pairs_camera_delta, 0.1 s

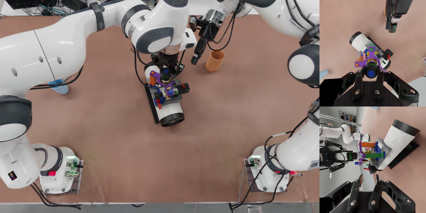R 159 -207 879, -42 89 16, 23 -7 97, 44. L 28 -141 804, -3 36 93, 87 46 -15, 40. Camera 1038, 0 -35 -94

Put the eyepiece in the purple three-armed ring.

R: position x=+0 y=+0 z=+0 rotation rx=-0.1 ry=+0.0 rz=+0.0 grip=-1 | L: position x=-1 y=+4 z=+8 rotation rx=+0.5 ry=+0.8 rz=-0.2 grip=-40
